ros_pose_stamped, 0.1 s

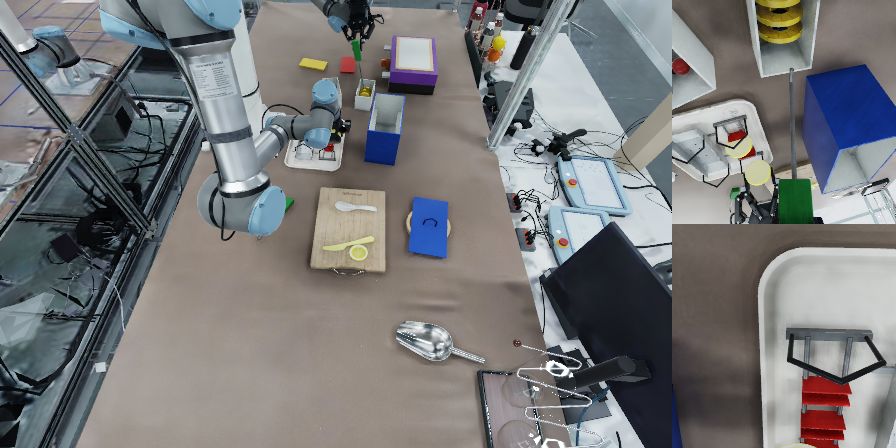R 346 -74 86, 7 44 -90, -100 3 -6, 58. L 416 236 263, 3 -81 -59, 96 -14 24, 26. Camera 419 -1121 994, -3 57 -82, 100 7 1
right_pose: {position: {x: 0.3457, y: -0.0736, z: 0.0862}, orientation: {x: -0.682, y: 0.695, z: 0.136, w: 0.183}}
right_gripper: {position: 0.0576}
left_pose: {position: {x: 0.4158, y: 0.2363, z: 0.2632}, orientation: {x: 0.708, y: 0.541, z: -0.262, w: 0.371}}
left_gripper: {position: 0.0256}

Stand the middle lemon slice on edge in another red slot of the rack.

right_pose: {position: {x: 0.3248, y: -0.0570, z: 0.0706}, orientation: {x: -0.673, y: 0.692, z: 0.183, w: 0.186}}
right_gripper: {position: 0.0171}
left_pose: {position: {x: 0.4158, y: 0.2363, z: 0.2632}, orientation: {x: 0.709, y: 0.540, z: -0.262, w: 0.371}}
left_gripper: {position: 0.0000}
